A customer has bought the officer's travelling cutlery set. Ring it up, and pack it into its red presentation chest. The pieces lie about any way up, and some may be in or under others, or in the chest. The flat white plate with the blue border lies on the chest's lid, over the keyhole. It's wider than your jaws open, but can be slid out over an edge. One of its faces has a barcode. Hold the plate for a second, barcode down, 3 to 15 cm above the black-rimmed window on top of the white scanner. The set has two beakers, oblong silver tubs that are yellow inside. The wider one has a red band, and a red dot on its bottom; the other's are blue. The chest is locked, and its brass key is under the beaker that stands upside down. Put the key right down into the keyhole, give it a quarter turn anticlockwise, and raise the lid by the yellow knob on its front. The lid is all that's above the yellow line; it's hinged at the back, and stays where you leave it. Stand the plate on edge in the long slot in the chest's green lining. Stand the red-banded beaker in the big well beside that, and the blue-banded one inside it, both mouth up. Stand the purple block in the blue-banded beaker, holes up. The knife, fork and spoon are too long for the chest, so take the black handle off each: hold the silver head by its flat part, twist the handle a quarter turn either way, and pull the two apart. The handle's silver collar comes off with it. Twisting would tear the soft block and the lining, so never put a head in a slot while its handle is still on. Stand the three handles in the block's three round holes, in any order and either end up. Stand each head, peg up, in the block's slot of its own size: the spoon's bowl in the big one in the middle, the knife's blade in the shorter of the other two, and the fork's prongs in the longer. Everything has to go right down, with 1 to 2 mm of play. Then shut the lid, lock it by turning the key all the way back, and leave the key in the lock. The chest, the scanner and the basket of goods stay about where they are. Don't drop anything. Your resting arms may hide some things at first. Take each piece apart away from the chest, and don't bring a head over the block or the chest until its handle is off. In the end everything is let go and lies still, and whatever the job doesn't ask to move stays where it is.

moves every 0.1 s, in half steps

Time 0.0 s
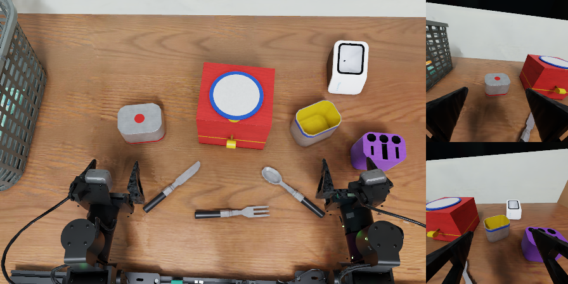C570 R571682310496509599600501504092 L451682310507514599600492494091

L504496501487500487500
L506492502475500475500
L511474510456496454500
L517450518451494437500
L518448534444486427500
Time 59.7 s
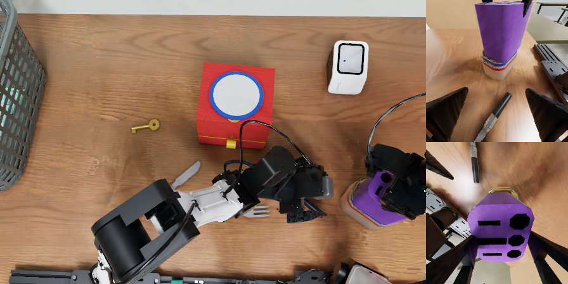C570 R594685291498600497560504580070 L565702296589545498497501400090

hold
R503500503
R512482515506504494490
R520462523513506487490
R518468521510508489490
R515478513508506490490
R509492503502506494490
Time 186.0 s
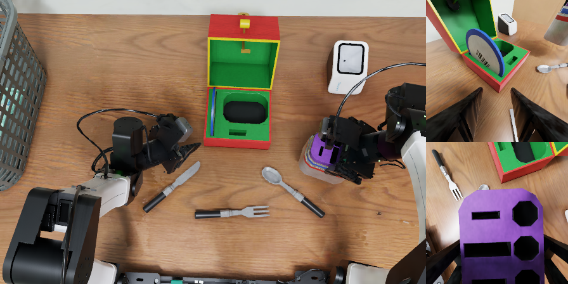C570 R566692316460590515535501594083 L491705333573546551559496419045

R396482598496488499490 L509482511509500505500
R395482600499488497490 L513480506509504503500
R395480600501486496490 L515480505509506503500
R395480593499484496490 L515480505509506503500
R396480592499484496490 L515478505509506503500
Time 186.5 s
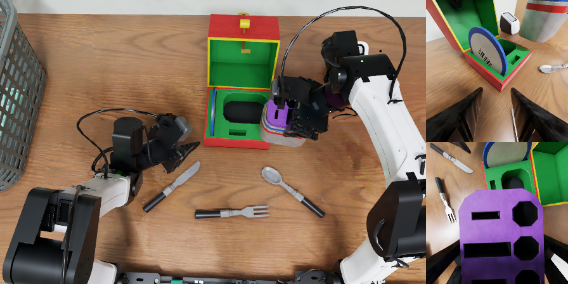C570 R543688337457590506520503598083 L491706333571547552561496421045

R403482588501484496490 L515478505509506503500
R409482581503486497490 L515478505512506502500
R428486569505488497490 L516476508512506502500
R441490556505490497490 L517478506512506502500
R454508542505492497490 L515478505509506503500
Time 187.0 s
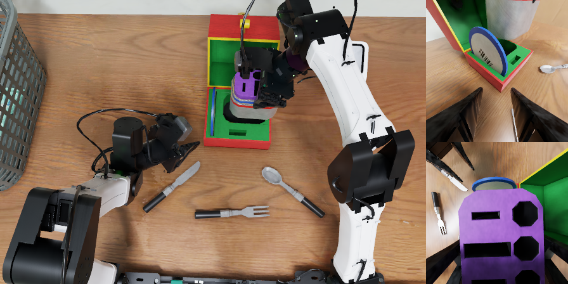C570 R527685352457590501509503600083 L490706333571547552561496421045

R461524533505494497490 L516480503509506503500
R475536517503496497490 L516480503509508503500
R484540511 L517478506511508504500
R490528505 L517478506512508502500
R496522492 L517476506512508502500
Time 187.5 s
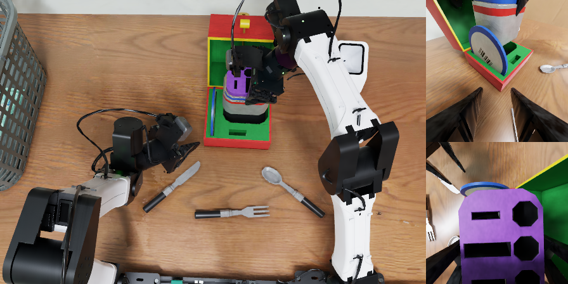C570 R523690356457590502507502600083 L490706333571547552561496421045

R497514491 L517478506512508502500
R496510494 L517478506512508502500
R496510494 L517478506512508502500
R496510494 L518478504511508504500
R496510494 L516478503511508504500
R496510494 L513478506512506502500
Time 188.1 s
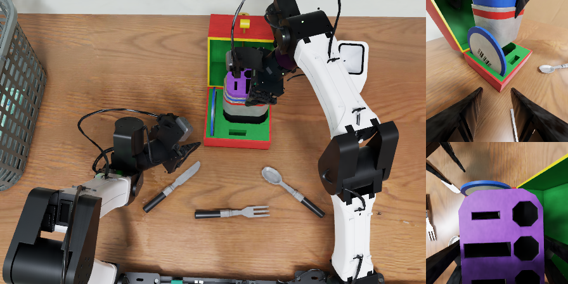C570 R523691356457590501507502600083 L491706333571547552560496420045

R496508494 L513478506510506501500
R496504492 L513480506509506503500
R497498497 L511480506509506503500
R499496497 L511480506509506503500
R500494500 L512478508512506502500
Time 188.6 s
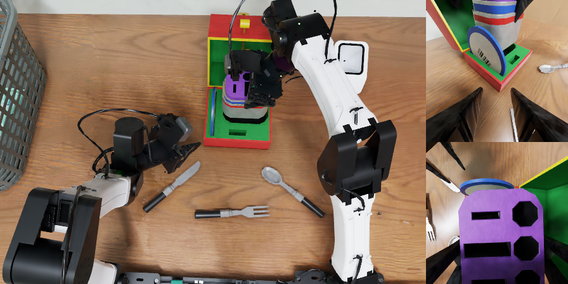C570 R523693355458591500507503600083 L491706333571547552560496420045

R500494500 L512478508512506502500
R500494500 L512478508512506502500
R500494500 L513478506512506502500
R500494500 L513480506512506502500
R500494500 L511480506509506503500
R500494500 L511482506509506503500
R500494500 L511482506509506503500
R500494500 L513480506509506503500
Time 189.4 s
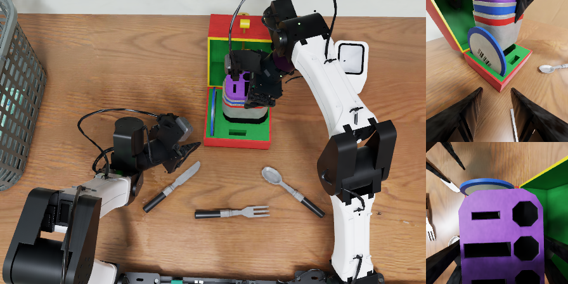C570 R523693355458591500507503600083 L491706333571547552560496420045

R500494500 L513480506509506503500
R498494499 L513480506510506501500
R499494497 L512478508512506502500
R499494497 L512478508512506502500
R499492497 L513478506512506502500
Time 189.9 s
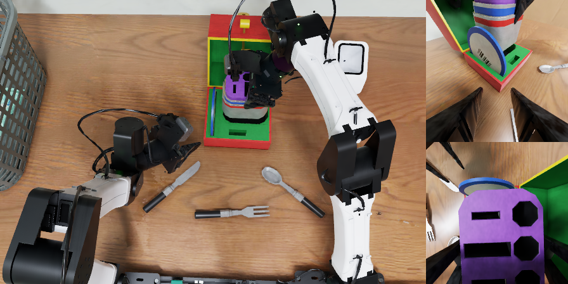C570 R523693355458591500507503600083 L491706333571547552560496420045

R498492499 L513480506511506504500
R498490499 L513480506509506503500
R500490500 L511480506509506503500
R501496498501500498490 L510480508510506501500
R501502496 L512478508512506502500
R502508494499498497490 L512478508512506502500
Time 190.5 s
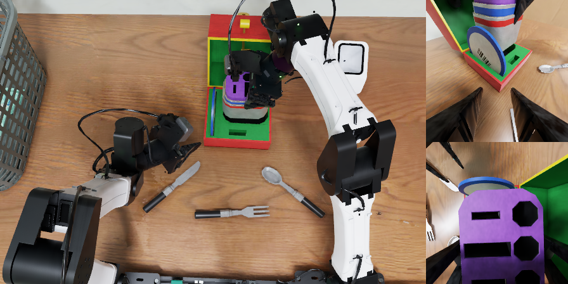C570 R523694355459591500507503600083 L491706333571547552560496420045

R503510492497496497490 L510478508512506502500
R501510496 L510480508512506502500
R500514500 L510480508509506503500
R500518500 L511480506509506503500
R500522500496498499490 L511480506509506503500
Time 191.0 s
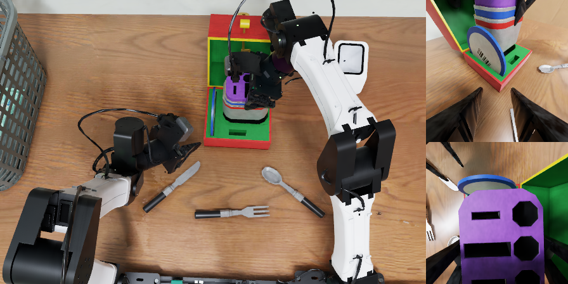C570 R523694355459591500507503600083 L491706333571547552560496420045

R500528500494498498490 L510478508512506502500
R497532501494498498490 L512478508512506502500
R499536502492498497490 L510478508512506502500
R499536502494496498490 L510478508512506502500
R499532502494496498490 L510478508512506502500
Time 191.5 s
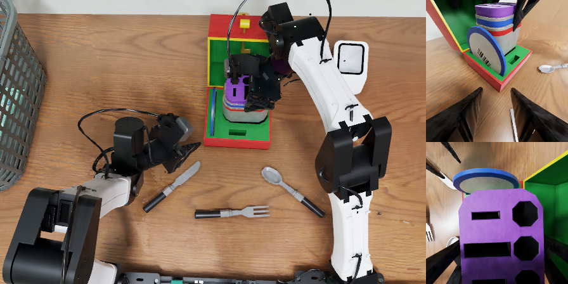C570 R523697355460591497507506600083 L491706333571547552560496420045

R497528501 L510480508512506502500
R501518504500498500490 L510480508510506501500
R503510503505500504490 L511480506509504503500
R508514503505500504490 L511482506509504503500
R508508501506502506490 L511482506508504503500
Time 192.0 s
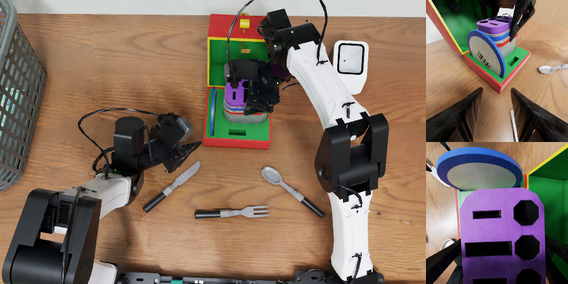C570 R524703355460592497507506600083 L491705333572546552560497420045

R506490500508500507490 L509486505508504503500
R504480499510500508490 L506486506508504503500
R505474497512500508490 L507486504508504503500
R505474497512500508490 L507486504508504503500
R505472497512500508490 L507486504508504503500
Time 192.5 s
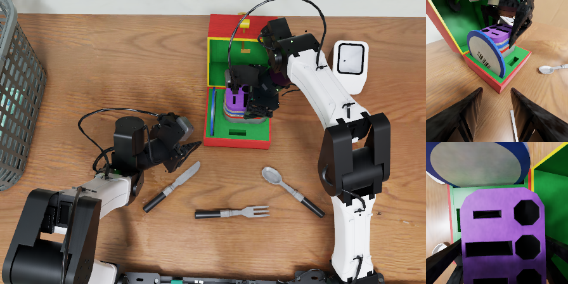C570 R524707354459591500507503600083 L492705333572546552560497420045

R504472499512500508490 L507486504508504503500
R504474499510500508490 L507486504508504503500
R504478499506500506490 L507488504506504502500
R504482499504500506490 L505494504
R502482501504500506490
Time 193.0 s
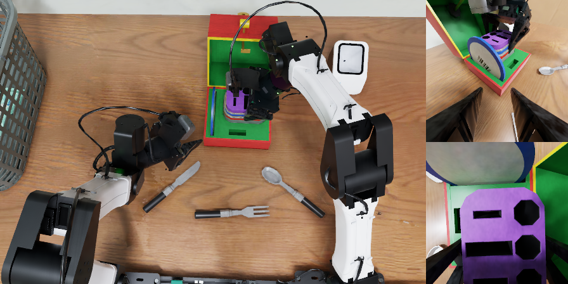C570 R524709354458591502507501600083 L492703334572545552559500419045

R501486498505498504490
R499490497505498504490
R497494497
R496498494502498501490
R497502495
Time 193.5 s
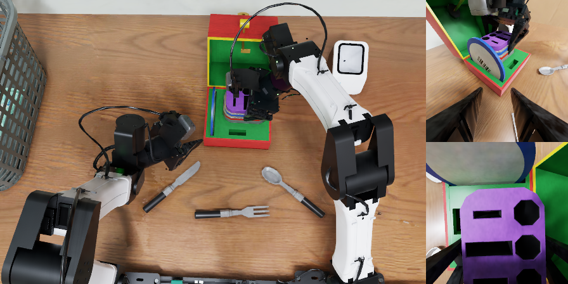C570 R524709354457590503507500600083 L492703334572545552558501419045

R499508496
R499512496
R499516496
R499522496
R499528496
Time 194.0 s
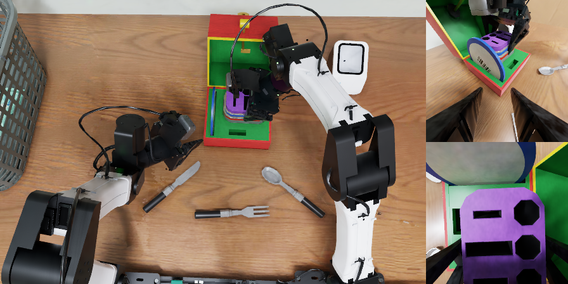C570 R524709354457590504507499600083 L492703334572545552558501419045

R499532496
R500500500500500500490
hold
hold
hold
R499500502500500500514
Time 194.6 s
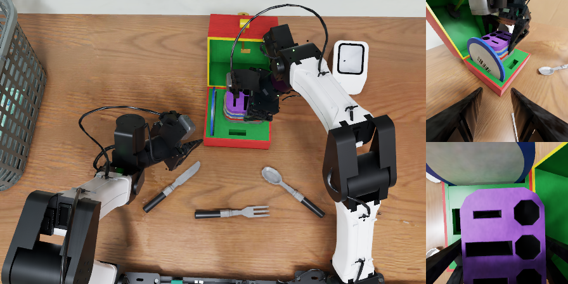C570 R524709354457590505508499600083 L492703334572545552558501419045

R499500502500500500509
R499500502500500500507
R503502503
R503504503
R505504504
R505476504
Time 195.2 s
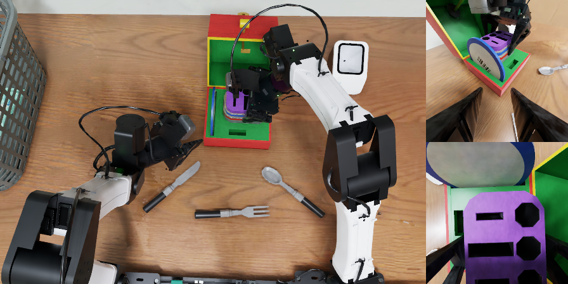C570 R523708354455589504507499600090 L492703334572545552558501419045

R505448504
R515410501499512497500
R526386498494522498500
R555406487483556501500
R580434482476584502500
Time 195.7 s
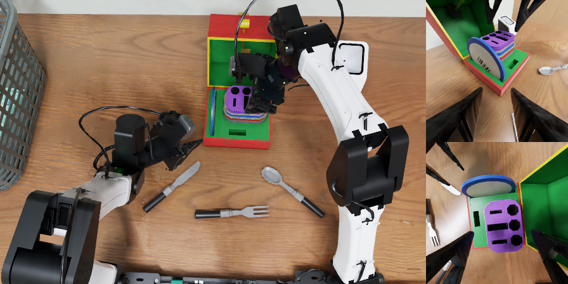C570 R526691352455589505521504598090 L492703334572545552558501419045

R603470463458606505500
R606500449449614506500
R596516439444616509500
R590518433444618511500
R584518431445618513500
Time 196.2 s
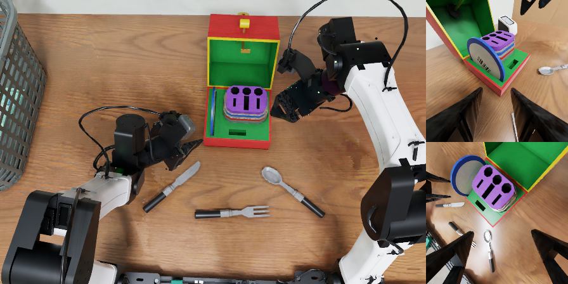C570 R545686342456589512577529557090 L492703334572545552558501419045

R581520428447620514500
R575526422446620516500
R570530418446620516500
R565536414446620518500
R559540412447620520500
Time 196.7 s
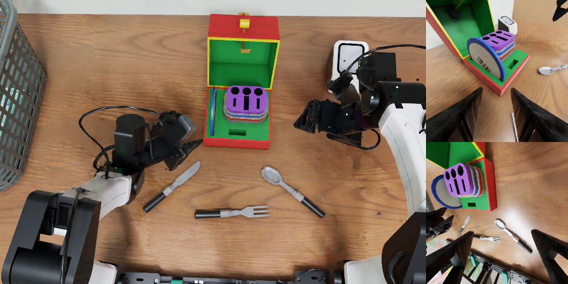C570 R558688328458589518587545482090 L492703334572545552558500419045

R553546410447620520500
R548550408446618522500
R541556408446618522485
R537560407447620525485
R532564405447620525482
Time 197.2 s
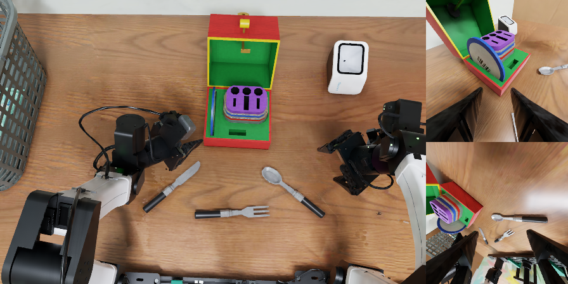C570 R567695311460589524542540419073 L492703334572545552558500419045

R527568406449620527489
R520574408449620527484
R517578406448620529488
R510578413450614530485
R508576418453608528490
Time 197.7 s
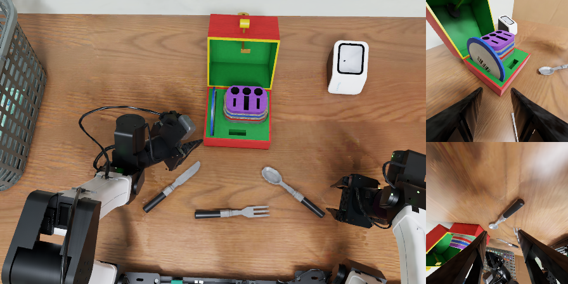C570 R570707294464588529469518407047 L492703334572545552558500419045

R503566434460588525491
R502558444466572520495
R500542462475546513500
R501532471480528508500
R503526480484516503500
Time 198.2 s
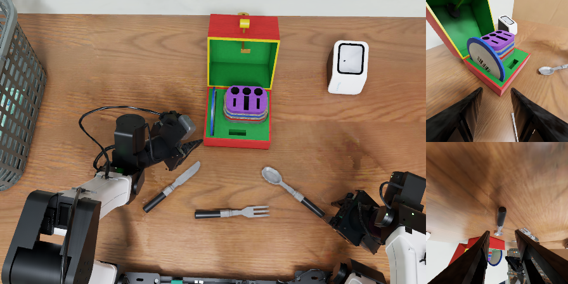C570 R570712289465588531438503421041 L492703334572545552558500419045

R503524480487510502500
R501524479487506502500
R501526477487506500500
R501526477487504500500
R501526477487504500500
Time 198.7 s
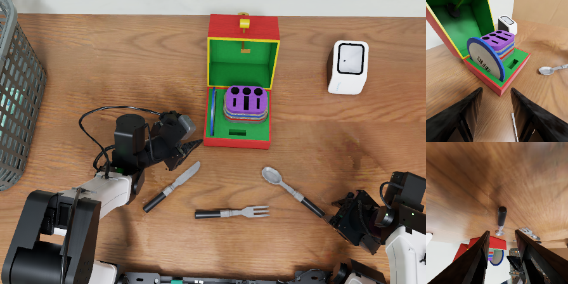C570 R570712289465588532437503423041 L492703334572545552558500419045

R501526477487504500500
R501526477487504500500
R501526477487504500500
R501526477487504500500
R501526477487504500500
R504520482490504499500
R506512489492502497500
R504508493494502498500
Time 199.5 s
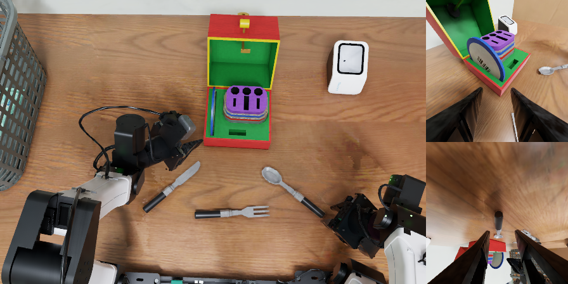C570 R570714287465589529436500423041 L492703334572545552558500419045

R504506495
R504506495
R504506495
R504506495
R504506495
R504506495
R503504497
R501504496
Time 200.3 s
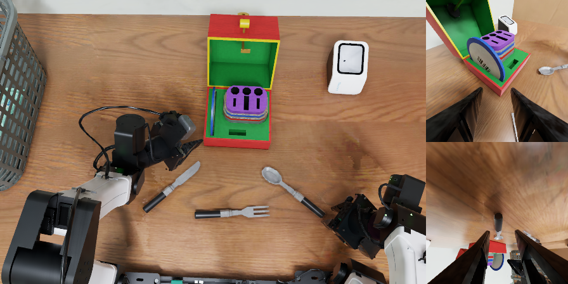C570 R571714287465589528435499424041 L492703334572545552558500419045

hold
hold
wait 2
R497506501498498499500
R496512505497498497500
R496514507
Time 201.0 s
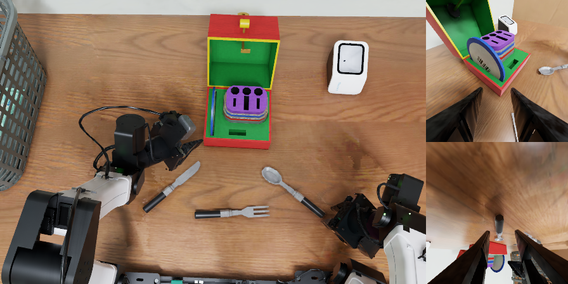C570 R571716287466590528435499424041 L492703334572545552558500419045

R494516506
R491520508
R487526506
R484530505
R484528503
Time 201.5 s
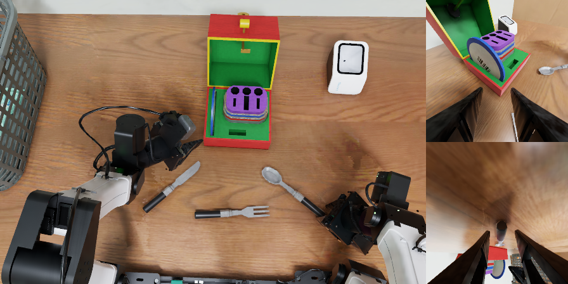C570 R569721289466590527436499423041 L492703334572545552558500419045

R489520501
R491514501
R491514503
R491516503
R491514501
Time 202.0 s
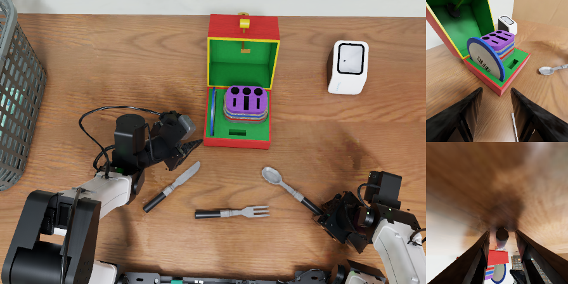C570 R568724290466590528435499424041 L492703334572545552558500419045

R495506503500502500500
R497500501500502500500
hold
R497504497
R497504497
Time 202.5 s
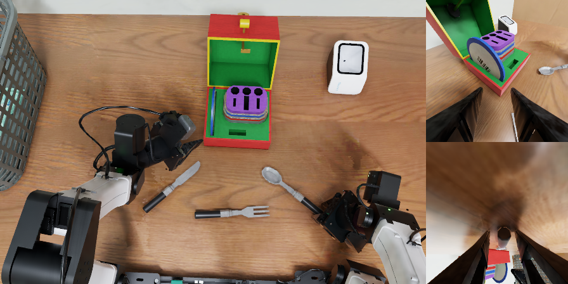C570 R568724291466590529434499425040 L492703334572545552558500419045

R497504497
R499504497
R497504497
R497504497
R497504497
R497504497500498500460
R497504497500498500460
R497504495498498499485
R496504494497498501484
